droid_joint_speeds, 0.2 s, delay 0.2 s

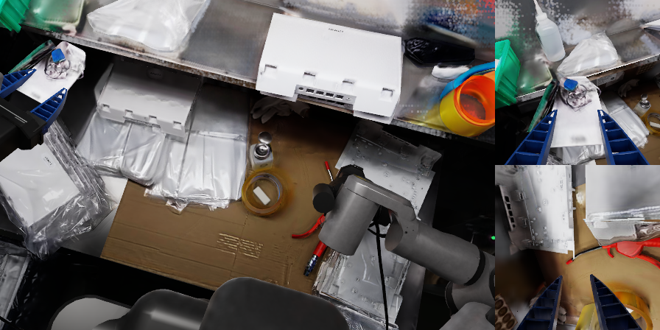R joints -64 -52 54 -124 -52 97 90, 397 -136 129, 39 -8 -92, -90 20 -40, 37. L joints -81 157 -64 -126 -31 -36 -57, 333 392 480, 87 -19 -46, -26 -96 -10, 51. Camera 135 14 1062, 26 7 -96, 27 -96 0

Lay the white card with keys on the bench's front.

[0.00, 0.00, 0.00, 0.00, 0.00, 0.00, 0.00, 0.63, 0.51, -0.25, 0.04, 0.22, 0.30, -0.47, 0.91, 0.91]
